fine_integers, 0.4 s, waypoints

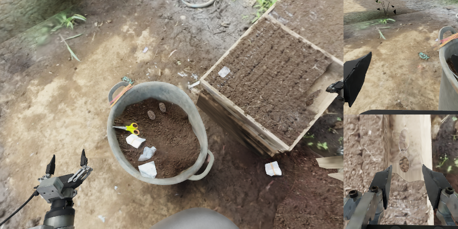R 383 -763 450, 21 -52 -82, -94 -35 -2, 37. L 544 214 443, 96 -14 -25, -15 -99 -2, 92. Camera 349 -78 992, 33 -14 -94, -38 -93 0
38305,-76251,45019,22338,-15648,7099,3731,54404,21379,44298,24199,-2064,18696,9220

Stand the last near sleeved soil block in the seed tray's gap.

done
